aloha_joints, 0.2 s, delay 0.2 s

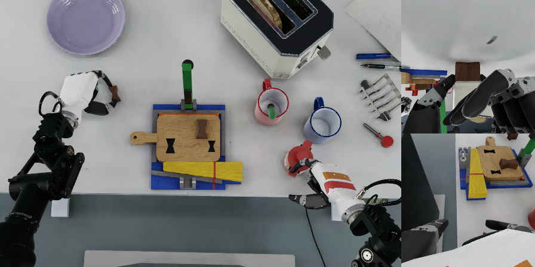R joints -2 -54 55 109 -81 0 -14, 322 -232 112, 8 79 -61, 100 -6 6, 46, tips -51 100 197, -57 164 213, -54 106 159, -75 108 152, -95 111 146. L joints -39 6 -47 -31 108 6 0, 543 187 25, 25 -78 -58, 95 30 0, 33, tips 34 109 189, 38 175 197, 42 129 142, 58 138 132, 77 145 123. Camera 166 -37 1260, 22 1 -97, 3 -100 0
[-0.683, 0.097, -0.828, -0.539, 1.888, 0.107, -0.004, 0.33, 0.034, 0.109, 0.189, 0.038, 0.175, 0.197, 0.042, 0.129, 0.142, 0.058, 0.138, 0.132, 0.077, 0.145, 0.123, -0.028, -0.945, 0.967, 1.895, -1.419, 0.007, -0.252, 0.47, -0.051, 0.100, 0.197, -0.057, 0.164, 0.213, -0.054, 0.106, 0.159, -0.075, 0.108, 0.152, -0.095, 0.111, 0.146]

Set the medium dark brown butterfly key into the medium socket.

[-0.696, 0.111, -0.751, -0.540, 1.817, 0.126, 0.002, 0.00, 0.034, 0.109, 0.189, 0.038, 0.175, 0.197, 0.042, 0.129, 0.142, 0.058, 0.138, 0.132, 0.077, 0.145, 0.123, -0.050, -0.963, 0.981, 1.632, -1.383, 0.065, 0.034, 0.43, -0.051, 0.100, 0.197, -0.057, 0.164, 0.213, -0.054, 0.106, 0.159, -0.075, 0.108, 0.152, -0.095, 0.111, 0.146]
